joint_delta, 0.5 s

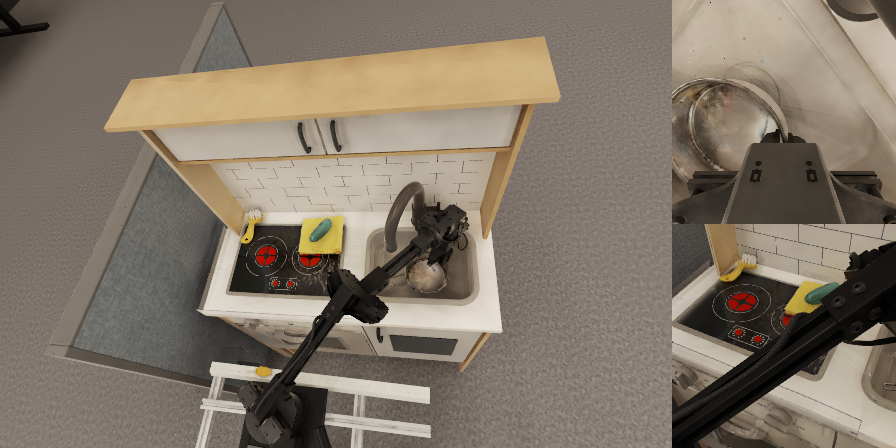R joints -39 63 -51 1 88 -89, 359 -290 -13, -14 12 -98, 76 -63 -19, 7. Camera 10 -251 764, 47 24 -85, 15 -97 -19

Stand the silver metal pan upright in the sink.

R498523501500471495493
